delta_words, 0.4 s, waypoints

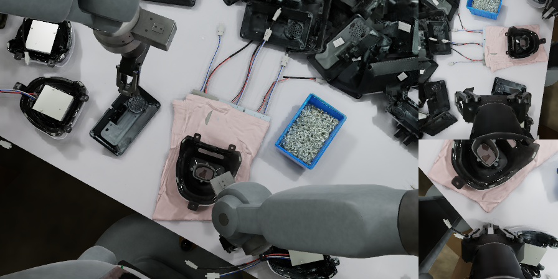R 74 939 -21, 8 98 -16, 90 0 43, 15. L -119 788 309, 7 100 2, -36 5 -93, 101. Camera 950, 0 98 21, 100 0 0

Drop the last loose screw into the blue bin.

R down 1 near 1 tipaway 0 close 15 L right 0 tipaway 0 open 1
